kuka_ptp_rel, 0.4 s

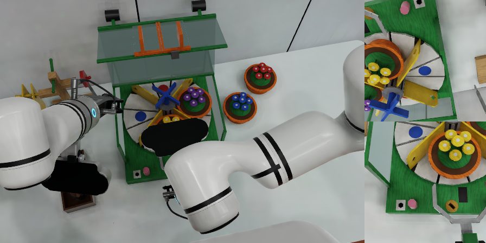R joints 78 111 -153 -91 51 81 106, 276 -7 92, 27 0 -96, 1 -100 0, 18. L joints -59 -74 151 104 -36 -56 103, 454 114 186, 59 -19 -78, 30 95 0, 0. Camera 103 35 782, 42 -8 -90, -19 -98 0

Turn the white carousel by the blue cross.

R: PTP_REL {A1 0.20, A2 -3.09, A3 -0.32, A4 -8.76, A5 3.72, A6 5.24, A7 0.39}
R: GRIP(0.0)
L: PTP_REL {A1 -5.40, A2 -8.98, A3 0.11, A4 -7.77, A5 0.13, A6 -2.65, A7 -1.09}
